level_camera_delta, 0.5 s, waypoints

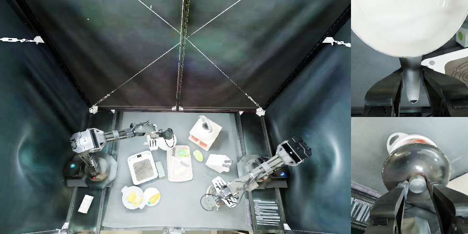R 266 1105 109, -3 100 -1, -51 -1 86, 26. L -110 1155 401, -2 100 0, 11 0 -99, 17. Camera 1250, 2 89 45, 100 -3 0

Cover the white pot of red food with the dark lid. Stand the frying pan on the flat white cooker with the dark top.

R500502502500500499474 L451498443500570499483
